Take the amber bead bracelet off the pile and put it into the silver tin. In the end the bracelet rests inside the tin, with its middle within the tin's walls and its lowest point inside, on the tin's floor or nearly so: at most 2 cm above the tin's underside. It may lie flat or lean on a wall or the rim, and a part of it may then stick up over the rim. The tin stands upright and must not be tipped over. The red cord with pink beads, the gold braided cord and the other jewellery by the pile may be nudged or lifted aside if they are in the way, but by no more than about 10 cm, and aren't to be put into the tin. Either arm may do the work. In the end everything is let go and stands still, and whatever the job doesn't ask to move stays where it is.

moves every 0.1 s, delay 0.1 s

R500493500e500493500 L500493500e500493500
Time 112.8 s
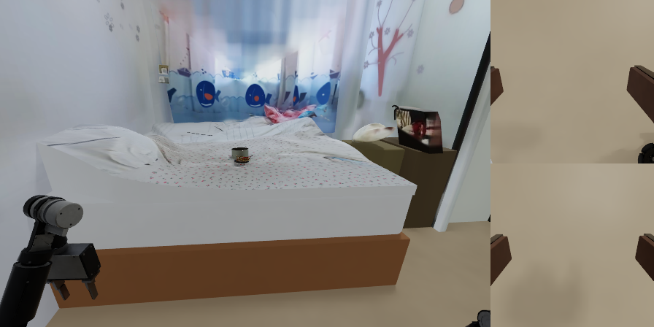C519 R618676339500596528600501498075e633664262 L383641361503600504600497500074e380636313 E500519

R500486500e500486500 L500486500e500486500
R500482500e500482500 L500483500e500483500
R500482500e500482500 L500483500e500482500
R500483500e500483500 L500483500e500483500
R500483500e500483500 L500482500e500483500
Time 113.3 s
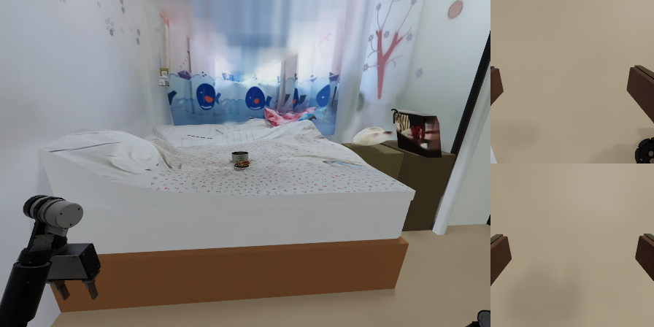C519 R618676339500596528600501498075e633665262 L383641361503600504600497500074e380636313 E500519

R500483500e500482500 L500482500e500482500
R500482500e500482500 L500483500e500483500
R500482500e500483501 L500483500e500483500
R500483500e500483500 L500483500e500483500
R500483500e500482500 L500483500e500483500
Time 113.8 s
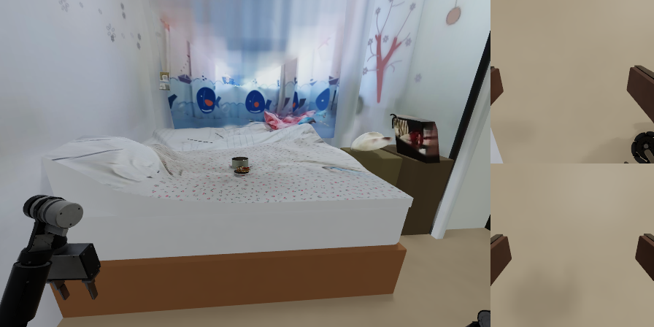C519 R618676339500596528600501498075e633665262 L383641361503600504600497500074e380636313 E500519

R500482500e500482500 L500483500e500482500
R500482500e500482500 L500483500e500482500
R500483500e500483500 L500482500e500482500
R500483500e500483500 L500482500e500483500
R500483500e500482500 L500483500e500483500
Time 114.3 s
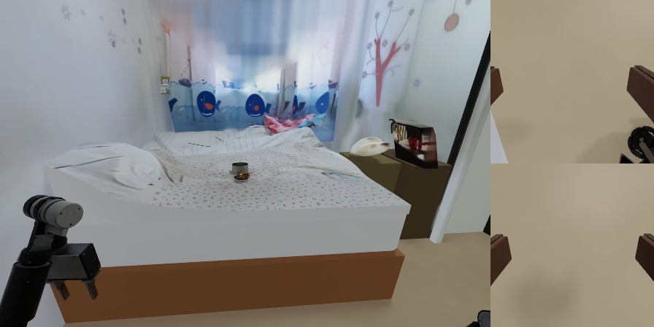C519 R619676339500596528600501498075e633665262 L383641361503600504600497500074e380636313 E500519

R500483500e500482500 L500483500e500483500
R500482500e500482500 L500483500e500483500
R500482500e500482501 L500483500e500483500
R500483500e500483500 L500483500e500483500
R500483501e500483500 L500482500e500483500
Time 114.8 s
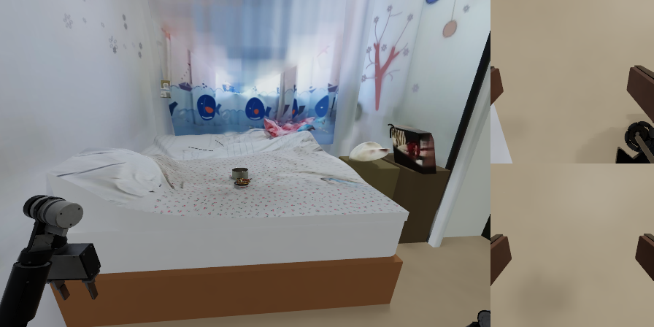C519 R618676339500596528600501498075e633665262 L383641362503600504600497500074e380636313 E500519

R500482500e500482500 L500482500e500482500
R500482500e500482500 L500483500e500483500
R500483500e500483500 L500483500e500483500
R500483500e500483500 L500483500e500483500
R500482500e500482500 L500483500e500483500
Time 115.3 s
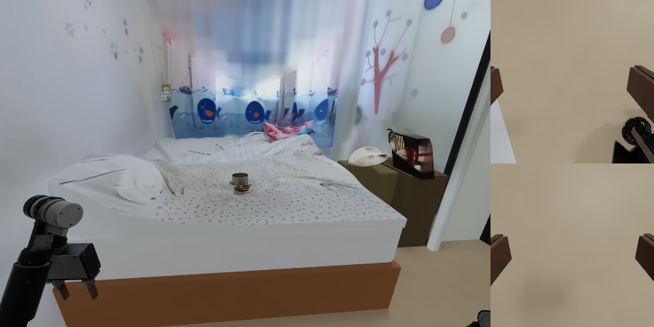C519 R618676339500596528600501498075e633665262 L383641361503600504600497500074e380636313 E500519

R500482500e500482500 L500482500e500482500
R500483500e500483500 L500482500e500482500
R500483500e500483500 L500483500e500483500
R500483500e500483500 L500483500e500483500
R500483500e500483500 L500482500e500483500
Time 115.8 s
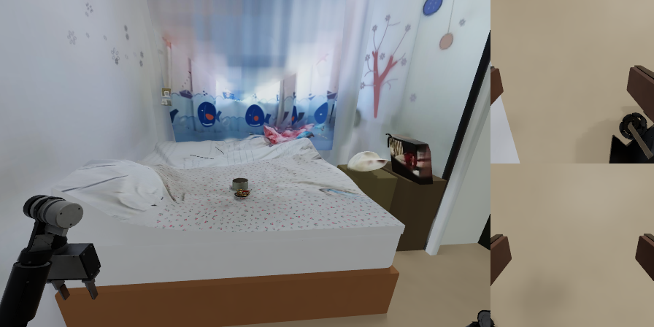C519 R618676339500596528600501498075e633665262 L383641362503600504600497500074e380636313 E500519

R500482500e500482500 L500482500e500482500
R500482500e500482500 L500483500e500483500
R500483500e500483500 L500483500e500483500
R500483500e500483500 L500483500e500483500
R500482500e500482500 L500482500e500482500
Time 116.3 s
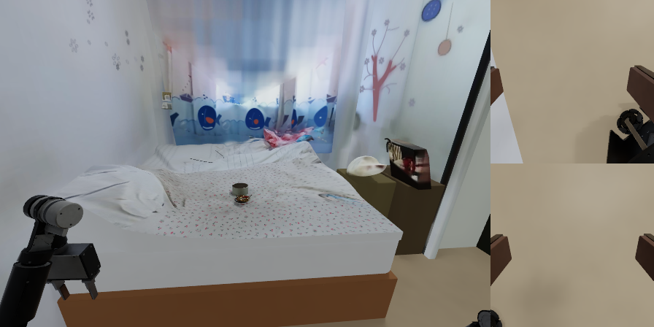C519 R618676339500596528600501498075e633665262 L383641361503600504600497500074e380636313 E500519

R500482500e500482500 L500482500e500482500
R500483500e500483500 L500483500e500483500
R500483500e500483500 L500483500e500483500
R500483500e500483500 L500482500e500483500
R500483500e500482500 L500482500e500482500
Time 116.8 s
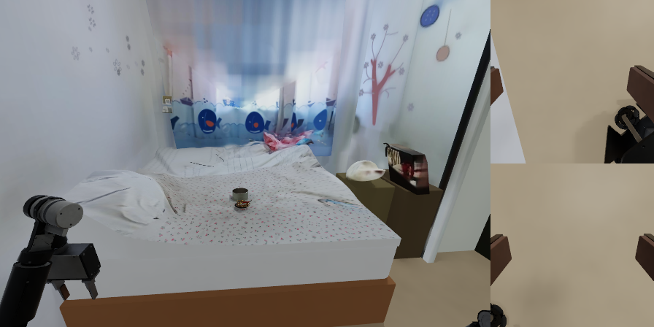C519 R618676339500596528600501498075e633665262 L383641361503600504600497500074e380636313 E500519

R500482500e500482500 L500483500e500483500
R500482500e500482501 L500483500e500483500
R500483500e500483500 L500483500e500483500
R500483500e500483500 L500483500e500483500
R500483500e500482500 L500482500e500482500
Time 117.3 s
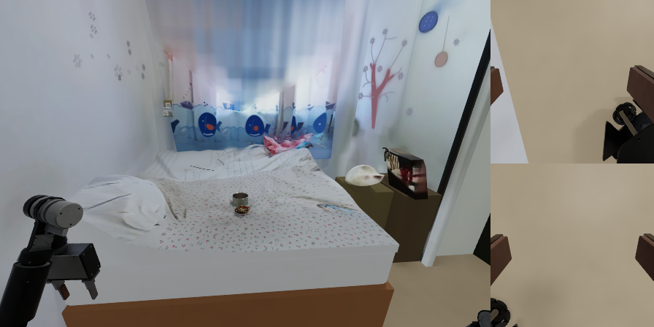C519 R618676339500596528600501498075e633665262 L383641361503600504600497500074e380636313 E500519

R500482500e500482500 L500482500e500482500
R500482500e500482500 L500483500e500483500
R500483500e500483500 L500483500e500483500
R500483500e500483500 L500483500e500483500
R500488500e500488500 L500488500e500488500
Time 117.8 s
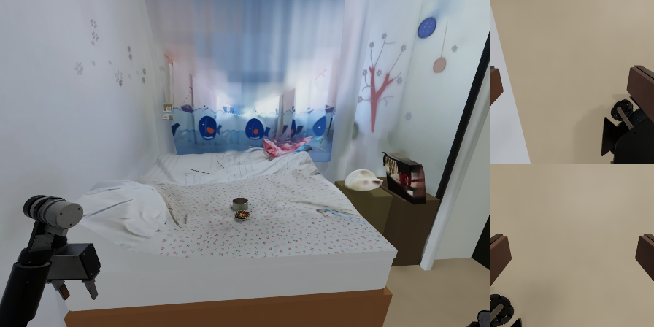C519 R618676339500596528600501498075e633666262 L383641361503600504600497500074e380637314 E500519

R500495500e500495500 L500495500e500495500
Re500498499 Le500499499
Re499498499 Le500499499
Re499498499 Le500499499
Re500498499 Le500499499
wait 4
B505500498
B510500494
B515500492
B518500490
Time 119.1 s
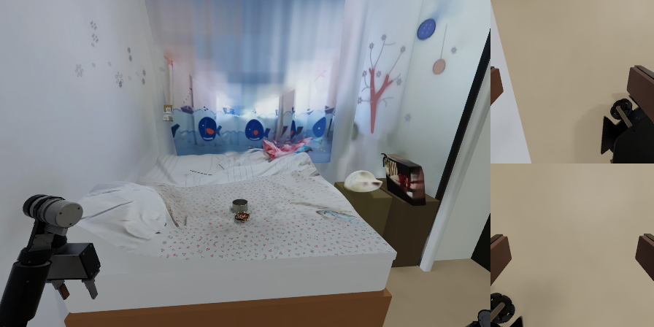C519 R619676339500596528600501498075e633665262 L383641361503600504600497500074e380636314 E500519

B520500488
B520500488
B520500488
B520500488
B520500488
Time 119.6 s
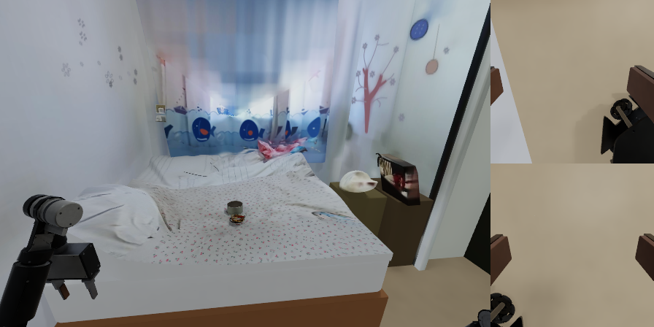C519 R619676339500596528600501498075e633665262 L383641361503600504600497500074e380636314 E500519

B520499487
B520499487
B520499487
B520499487
B520499488
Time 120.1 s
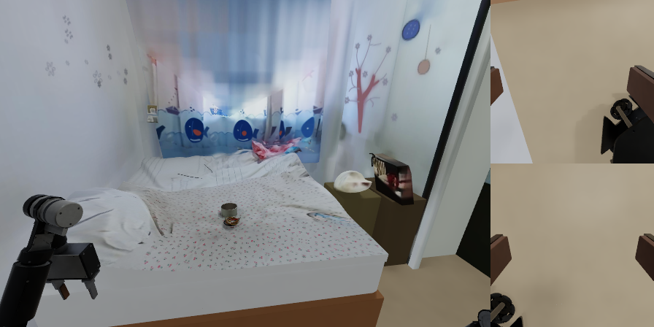C519 R619676339500596528600501498075e633665262 L383641361503600504600497500074e380636314 E500519

B520499488
B520499488
B520499488
B520499487
B520498487
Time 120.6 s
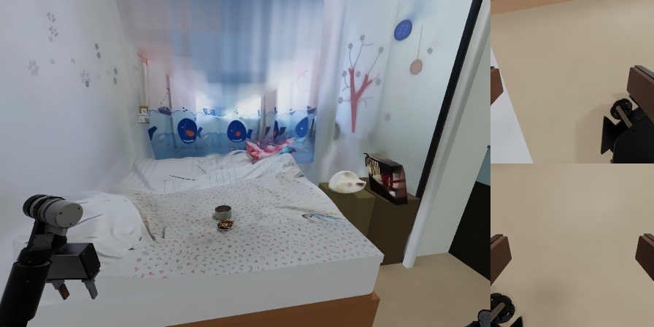C519 R618676339500596528600501498075e633665262 L383641361503600504600497500074e380636314 E500519

B520498487
B520498488
B520499488
B520499488
B520499487
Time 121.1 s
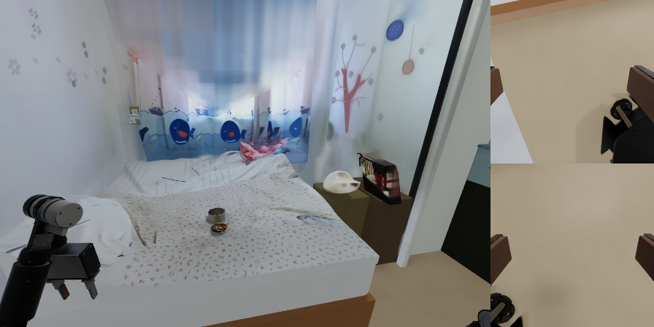C519 R618676339500596528600501498075e633665262 L383641361503600504600497500074e380636314 E500519

B520499487
B520499487
B520499487
B520499488
B520499488
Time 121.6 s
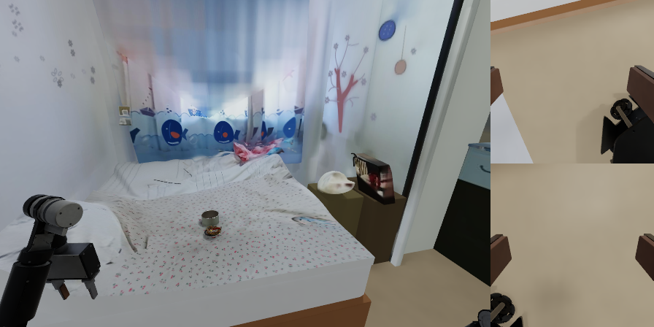C519 R618676339500596528600501498075e633665262 L383641361503600504600497500074e380636314 E500519

B520499488
B520499488
B520498487
B520498487
B520498487
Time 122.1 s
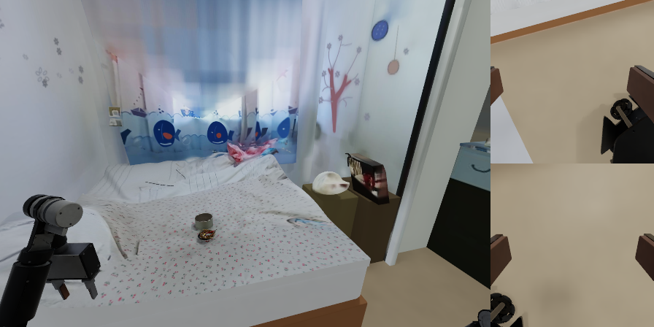C519 R618676339500596528600501498075e633665262 L383641361503600504600497500074e380636314 E500519

B520499487
B520499488
B520499488
B520499488
B520499488
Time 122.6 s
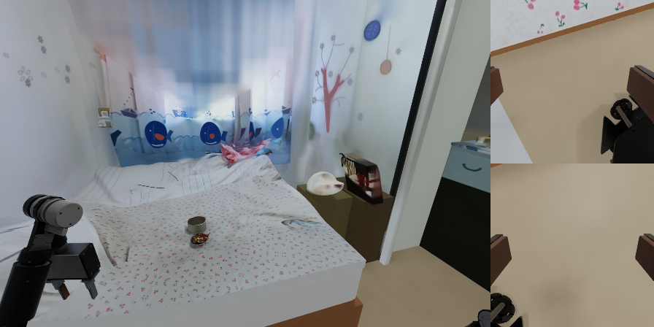C519 R618676339500596528600501498075e633665262 L383641361503600504600497500074e380636314 E500519

B520499488
B520499487
B520499487
B520499487
B520499487
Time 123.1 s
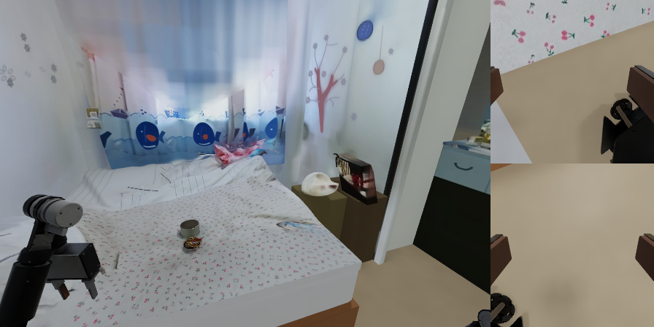C519 R618676339500596528600501498075e633665262 L383641361503600504600497500074e380636314 E500519

B520499488
B520499488
B520499488
B520499487
B520499487
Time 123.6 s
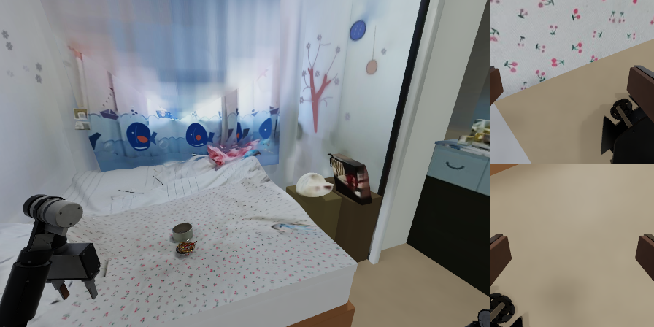C519 R618676339500596528600501498075e633665262 L383641361503600504600497500074e380636314 E500519

B520499487
B520499487
B520499488
B520499488
B520499488
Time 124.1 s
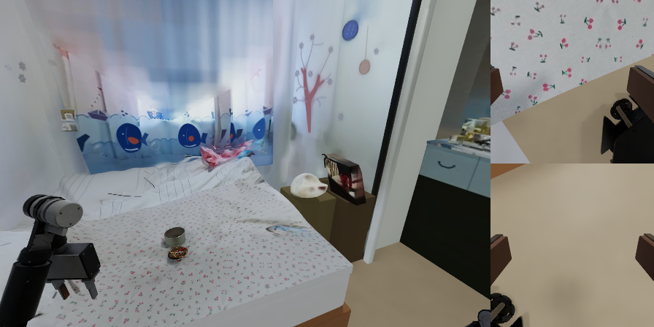C519 R618676339500596528600501498075e633665262 L383641361503600504600497500074e380636314 E500519

B520499487
B520499487
B520499487
B520499487
B520499488
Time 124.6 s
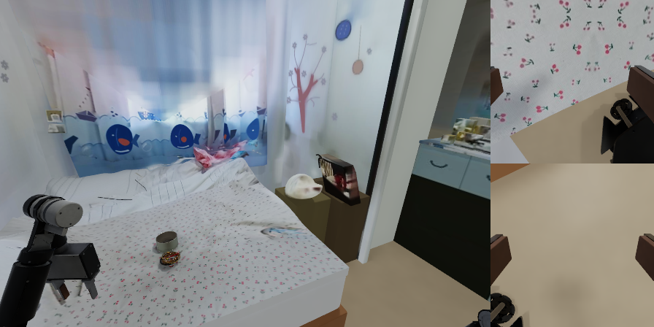C519 R618676339500596528600501498075e633665262 L383641361503600504600497500074e380636314 E500519

B520499488
B520499488
B520499488
B520499487
B521499487
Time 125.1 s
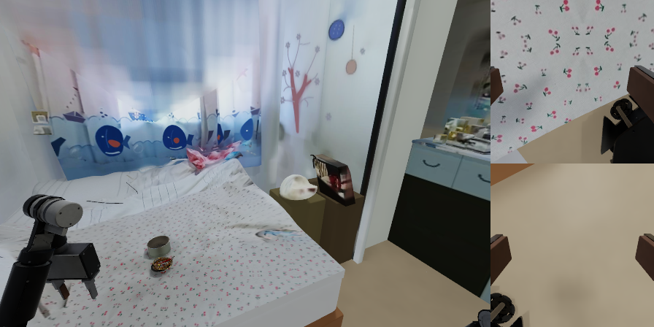C519 R618676339500596528600501498075e633665262 L383641361503600504600497500074e380636314 E500519

B521499487
B521499487
B520499488
B520499488
B520499488
